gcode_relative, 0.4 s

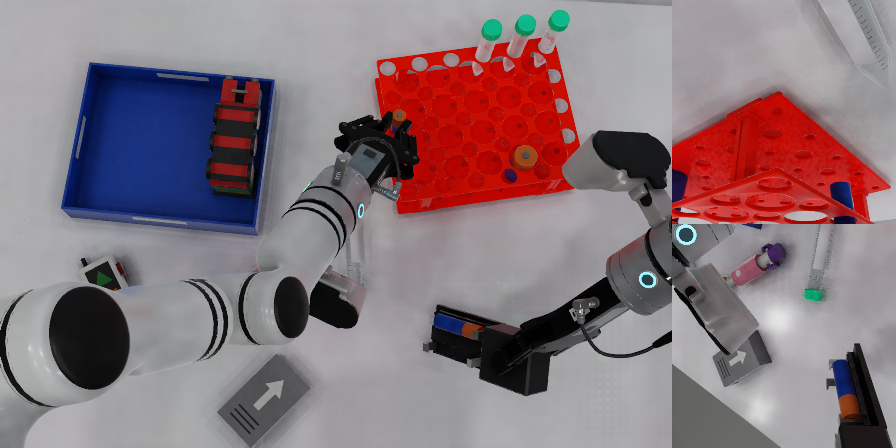R 264 -137 142, -33 51 -79, 20 -78 -59, 31. L 519 -33 77, 71 -39 -58, 46 89 -4, 14. Camera 172 31 932, 27 0 -96, 0 -100 0

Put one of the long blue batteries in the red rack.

T1 G91 G1 X0.0 Y0.0 Z0.0 A0.0 B0.0 C0.0 S0.0
T2 G91 G1 X-0.3 Y-0.4 Z-5.6 A1.3 B0.1 C-0.2 S26.7
